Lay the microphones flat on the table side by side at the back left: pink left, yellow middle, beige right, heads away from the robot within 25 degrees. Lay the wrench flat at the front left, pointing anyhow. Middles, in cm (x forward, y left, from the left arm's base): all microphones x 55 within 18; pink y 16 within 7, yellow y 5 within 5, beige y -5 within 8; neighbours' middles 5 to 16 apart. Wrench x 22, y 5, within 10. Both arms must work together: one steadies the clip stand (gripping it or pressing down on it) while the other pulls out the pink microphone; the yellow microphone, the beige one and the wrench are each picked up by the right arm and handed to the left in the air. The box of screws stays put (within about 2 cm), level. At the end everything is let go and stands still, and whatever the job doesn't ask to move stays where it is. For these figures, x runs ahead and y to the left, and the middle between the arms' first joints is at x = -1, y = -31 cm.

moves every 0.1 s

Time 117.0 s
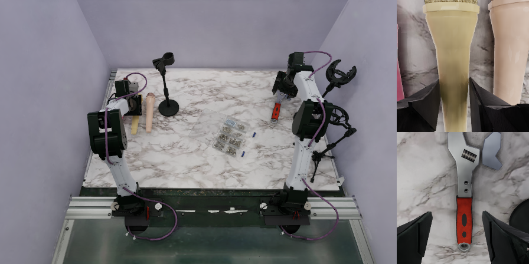C559 R607713437514588546594503465063 L421727418501580560600499500034

R500503499 L493506501
L495503500
L497502500
R499499502
R499498502
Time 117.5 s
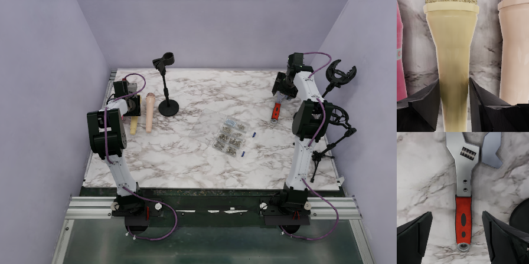C559 R607714436514588545594503465063 L419728418500580559600499501034

R500498502
R499498502
R499499502
R499498502
R500499502
R500499502
R500499502
R500499502
R500498502
R499499502
R500499501
R500498501
R499499501
R499499501
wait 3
R501509499498500501495 L500500500500500499521
R502518497496500501495 L500500500500500499521
R503532495493500501492 L501502496498500499520
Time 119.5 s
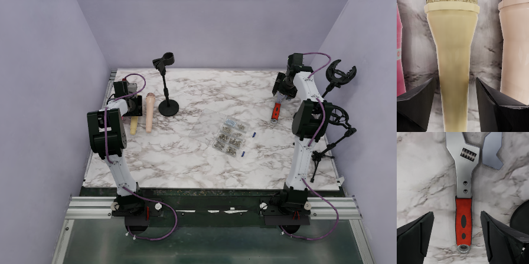C559 R607716437513589544594503465059 L419728418500581559600499501053

R504542492490501501495 L502503492496500499500
R503540492491501501500 L502492493496500499500
R503534492492501501500 L502481493496500499500
R502519494495500501500 L501469498499500499500
R502510495497500501500 L500457504502500500500
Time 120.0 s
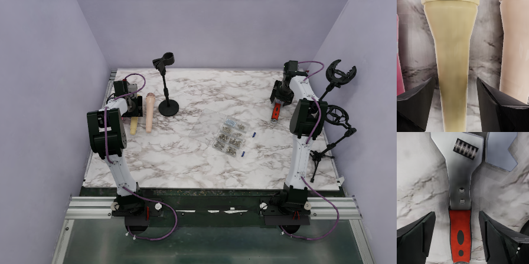C559 R608728435513592536594501465055 L419728417501583556600498501054

R502506496 L499459507504500500500
R502507496 L499464506505500500500
R501507496 L500470503504500500500
R500506496 L500474501503500500500
R500507495497500501500 L500474501504500500500
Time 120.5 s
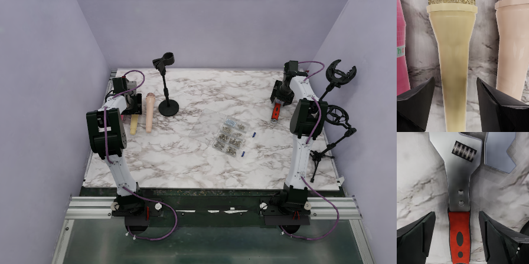C559 R608728435513592536593501464055 L419725418501583556600498502054

R500507494497500501500 L500473503504500500500
R500507494497500501500 L500474504505500500500
R500505495 L500479505504500500500
R500503496 L500491502
R499502496 L501502499
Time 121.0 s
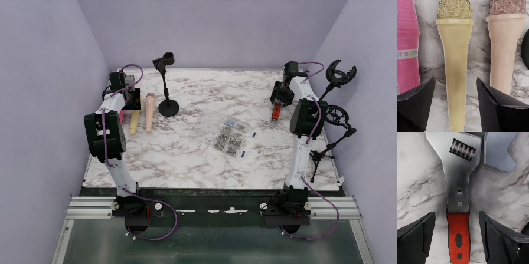C559 R608729435513593535593501464055 L419716419500580560600499502054

R499502496 L501509497
R500502496 L501508497
R500502497 L501508499
R500502496 L500507499
R499502496 L500507499
R500502496 L500507499
R500502497 L500507499
R500502496 L500507499
R500502496 L500507499
R499502496 L500506499
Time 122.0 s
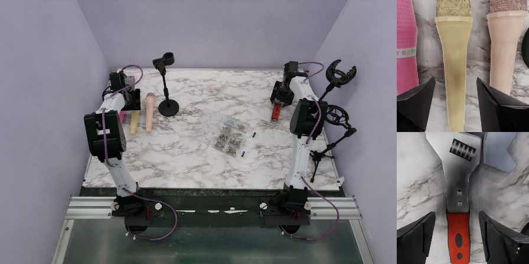C559 R608729435513593535593501464055 L419717419501580560600498501054

R500502497 L500504499
R500502497
R500502497
R500502497
R500502497
R500502497
R500502497498500500492
R500503497498500500492
R500503497498500500487
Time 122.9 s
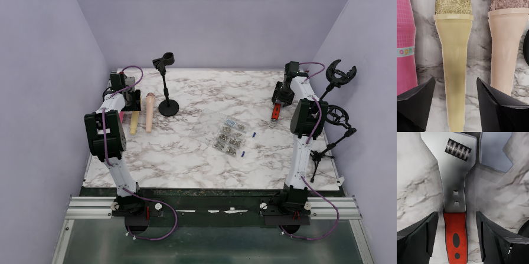C559 R609729434513593535593501464047 L419718419501581559600498502054

R497503499499500500492
R497503500499500500488
R496503501500499500492
R496503501500499500494
R497502501
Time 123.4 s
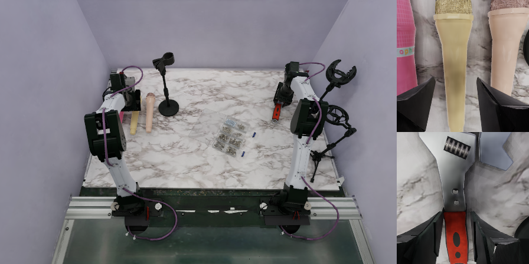C559 R610729434514593534593500464034 L419718419501581559600498502054

R498502501
R499502501
R499502501500500501493
R499502501500500501493
R498502501500500501495
R498502502
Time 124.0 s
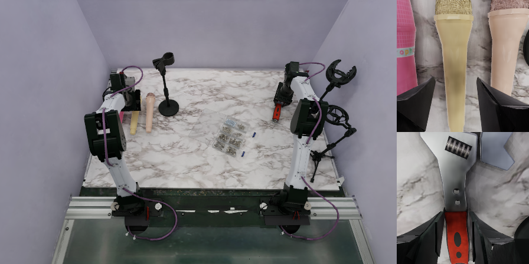C559 R610729434513593534593500464032 L419718419501581559600498502054

R498502501
R499502501
R499502501501500500469
R499502501
R498502501
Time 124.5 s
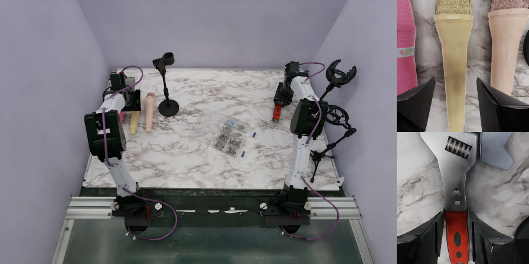C559 R610729434513593533593500464031 L419718419501581559600498502054

R499502501
R499502501
R499502501
R499502501
R499502501
R499502501
R499502501
R499502501
R499502501
R499502501
R498495493499500501490 L512483502510506501500
R496487485497500501490 L525467504519513502500
R493470477496501503490 L541449495527520503500
R489454469495502505490 L553427494535525504500
R475435462496503509490 L564416491540528505500
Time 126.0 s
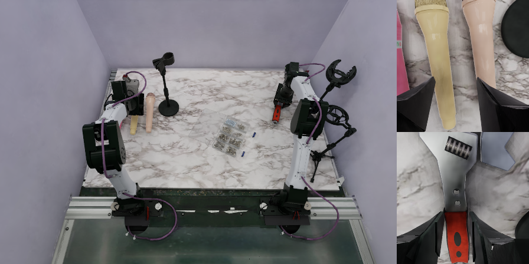C559 R608729429511596528593500464032 L428710413509569571599500488054

R464416461500504512490 L568416487542530505500
R450406464503505516490 L566423482541529504508
R438400469507505518490 L565429477540529504508
R428405472507505520490 L564431473540529504514
R424414470506505522490 L565430470541529504509
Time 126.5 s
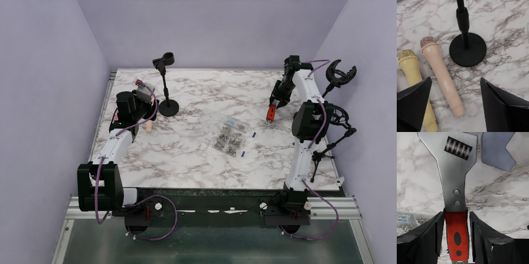C559 R591709416493598520590515459031 L451687402535533588590516459066

R423422468503505524490 L564429467542528504515
R424424468503506525490 L563429463543528504509
R425424467502507525490 L562431459543527504511
R424422466502507526490 L559433456543527504506
R422421465501506527490 L557436453541526503500
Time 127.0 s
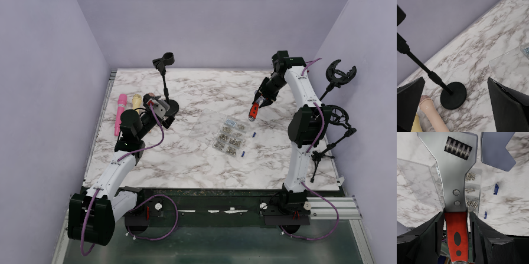C559 R567696407473595516583532454031 L471668388561498580574539445082

R422421464501505528490 L555440450540525502500
R422421464500505529490 L550447452536523501500
R423419464500505529490 L545454454532521501500
R423417463499504530490 L535465463525516500500
R424415462498503531490 L528474470519513500500
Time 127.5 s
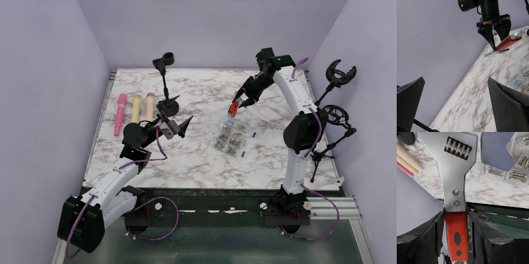C559 R540681397450586510570547446031 L490650371581472551556563446083

R425413462499502531490 L517484481512508500500
R427410463499501531490 L509491490507504500500
R433410465502500530490 L505496496503501500500
R438409466503499530490 L504498498
R451416469505498526490 L504499499
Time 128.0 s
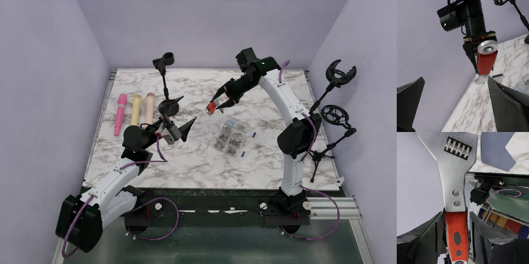C559 R513668385432573499557553438031 L493646367584467543552568449083

R462421471507497524490 L503499499
R477430478509498520490 L502500500
R487437484510498517490
R494441487511499515490 L500500502
R496445487511498514490 L500500502
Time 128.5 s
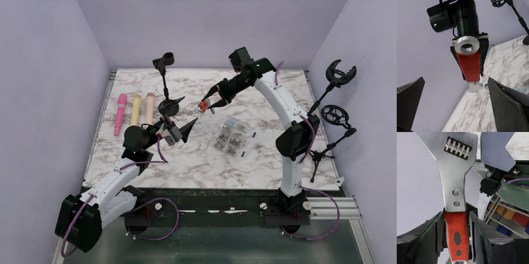C559 R506663382427568497553555436031 L494646366585467542552569449083

R497445487512498514490 L499500502
R497446487512497514490 L499500503
R498448487512497513490 L499500502
R499457488510498510490 L499500502
R499471492507498507490
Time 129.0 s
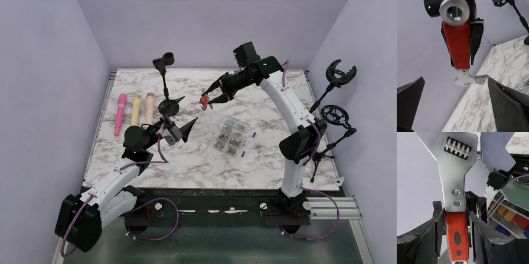C559 R505651380420560502548566441031 L494646366584467542552568449083

R499487496503499503490
hold
R499510504498501498490
R500511505498501497490
R500511505498501497490
R500511504498501497490
R500510504498501497490
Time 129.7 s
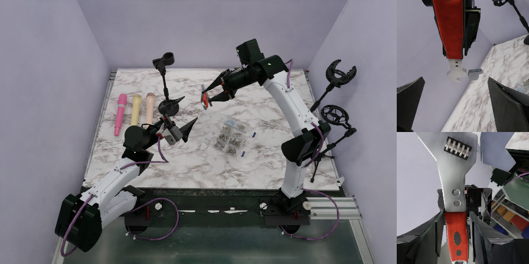C559 R505647378418557503546569444031 L494647366584467543552568449083

R500510504499501497490
R500509503
R501506502
R501503501
R501502500
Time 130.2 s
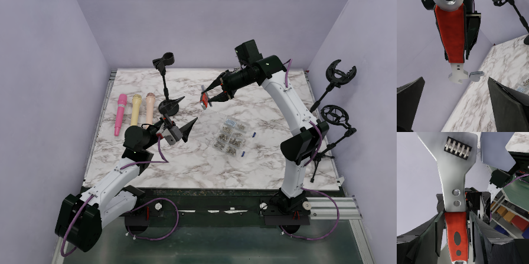C559 R505649379419558503547568443031 L494647366584467543552568449083

hold
hold
hold
hold
hold
L509492500503505498500
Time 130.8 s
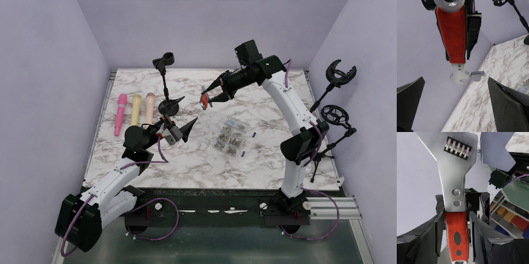C559 R505649379419559503547567443031 L494647366584467543552568449083

L518484500505509497500
L528480506505513497500
L535476508505515497500
L532478506505513498500
L526478502506511497500
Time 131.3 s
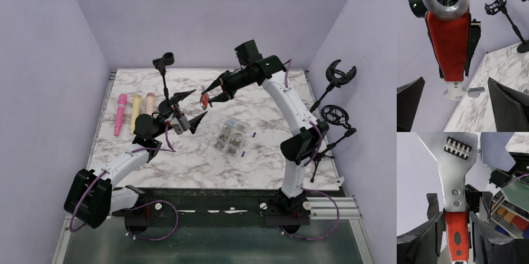C559 R505649379419559503547567443031 L504645373588467534547567443083

L515480496506508497493
L508485494505506498493
L504489492504504499494
L503490492504503499500
L502491493503503499500
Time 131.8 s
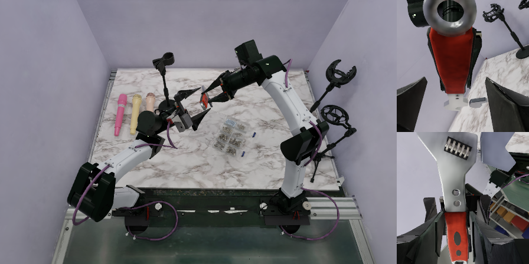C559 R505649379419559503547567443031 L506643373589465530546568443076

L502490493503503499500
L502491494503502499493
L501494495502502499493
L501497497501501499495
L500499498
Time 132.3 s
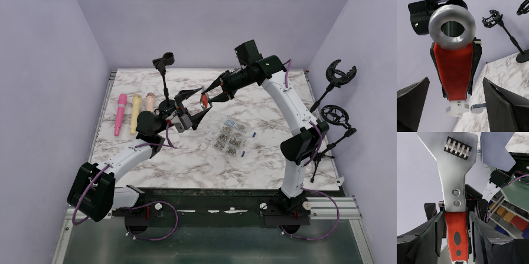C559 R505649379419559503547567443031 L507640372589463526545569443070

hold
hold
L499501501499499500492
L499501501499499500492
L499501501500499500494
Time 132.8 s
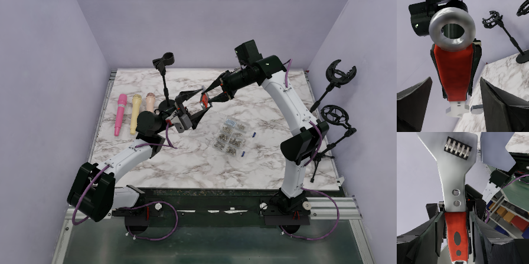C559 R505649379419559503547567443031 L507640372589463526545569444062

hold
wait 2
L499501501500499500493
L499501501499499500493
L499502501499499500494
L500502501
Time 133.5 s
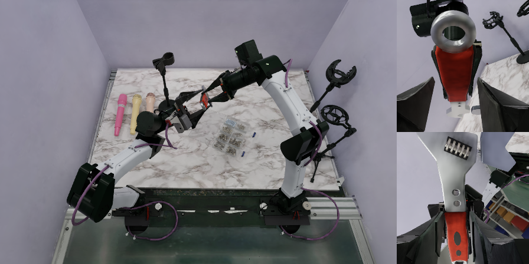C559 R505649379419559503547567443031 L507640371589462526545569444055

L500503502
L500504502
L500504502499500501493
L500504502499500501493
L500504501499500501494
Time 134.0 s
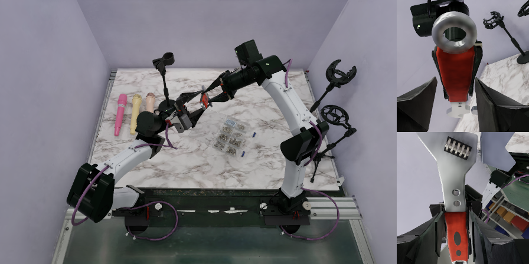C559 R505649379419559503547567443031 L507639371589462526546569444049

L500504501
L500503501
L500502501
L500502501500500501480
L500502501500500500480
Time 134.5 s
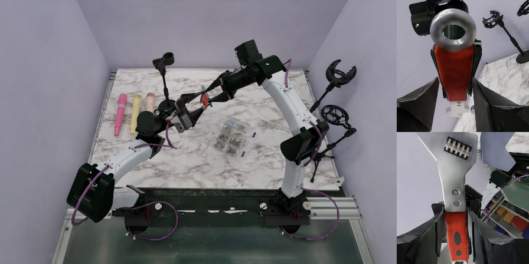C559 R505649379419559503547567443031 L507640371589463527546569443043

L500501500500500500485
L500500500501500500494
L500500500501500500494
L499500500501500500494
L500500500501500500466
hold
